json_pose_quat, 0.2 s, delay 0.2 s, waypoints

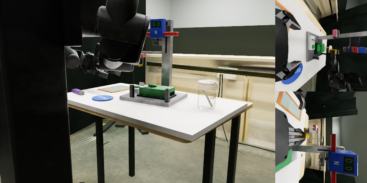R 294 24 182, 98 17 -12, 18 -98 0, 9. L 311 207 90, 15 -93 -35, -99 -17 1, 106. Camera -553 -718 276, 73 65 -21, 67 -75 0
{"right": {"position": [0.294, 0.024, 0.182], "rotation": [0.059, -0.746, -0.065, -0.660], "gripper": 0.009}, "left": {"position": [0.311, 0.207, 0.090], "rotation": [0.372, 0.628, -0.528, 0.434], "gripper": 0.106}}

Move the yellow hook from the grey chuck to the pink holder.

{"right": {"position": [0.324, 0.055, 0.170], "rotation": [0.060, -0.745, -0.064, -0.662], "gripper": 0.000}, "left": {"rotation": [0.372, 0.628, -0.528, 0.435], "gripper": 0.107}}
